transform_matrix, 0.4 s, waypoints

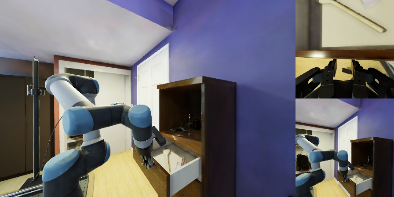R 335 -147 192, 28 37 -89, 0 -92 -39, 30. Camera 120 -539 497, 50 87 0, 87 -50 0
matrix: 0.960 0.000 0.280 0.335 -0.108 -0.922 0.371 -0.147 0.258 -0.387 -0.885 0.192; gripper: 0.030

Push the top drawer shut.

matrix: 0.862 0.006 0.507 0.453 -0.089 -0.983 0.163 -0.147 0.499 -0.185 -0.847 0.193
